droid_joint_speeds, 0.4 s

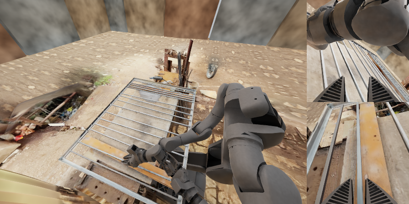R joints -63 23 -45 -82 34 -35 -57, 520 244 53, 71 19 -68, 7 -98 -21, 23. L joints 146 88 20 -130 -67 -63 -2, 253 141 163, 81 -55 -17, -33 -69 64, 43. Camera 213 403 901, 30 -66 -69, -91 -41 0

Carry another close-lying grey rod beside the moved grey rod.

[-0.19, -0.10, 0.04, -0.70, 0.11, -0.47, -0.26, 0.81, 0.00, 0.00, 0.00, 0.00, 0.00, 0.00, 0.00, 0.63]
